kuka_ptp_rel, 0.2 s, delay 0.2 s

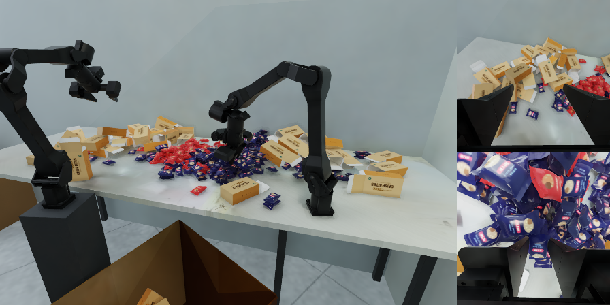R joints 55 99 67 -47 10 -9, 225 -138 65, 25 5 -97, 86 -47 20, 27. L joints 0 70 73 -45 0 -1, 350 399 271, 74 -1 -67, 0 -100 2, 86. Camera -599 -159 405, 94 4 -35, 5 -100 0

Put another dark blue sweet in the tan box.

R: PTP_REL {A1 -0.01, A2 -0.54, A3 2.06, A4 -3.07, A5 0.02, A6 2.52}
R: GRIP(21.8)
L: GRIP(86.0)
